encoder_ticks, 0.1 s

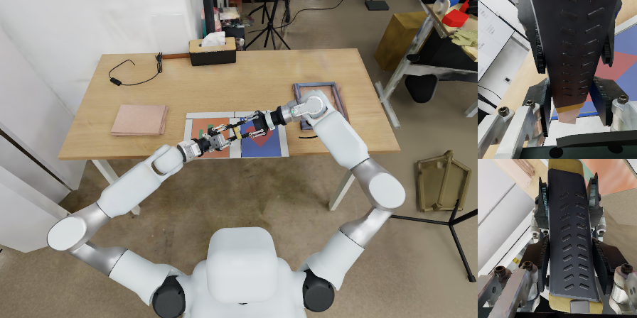R joints -113 -52 96 70 -100 -21 70, 518 3 121, -5 92 -39, -71 -30 -63, 37. L joints 117 33 -102 -108 -68 7 16, 553 -6 91, 56 -81 -18, -67 -31 -67, 32. Camera -101 4 886, 55 -1 -84, -4 -100 -2
759,1460,3137,2848,914,1811,2844,37,3376,2424,891,821,1275,2133,2232,32

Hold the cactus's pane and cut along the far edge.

760,1461,3137,2851,915,1811,2843,56,3377,2425,891,821,1275,2133,2232,0
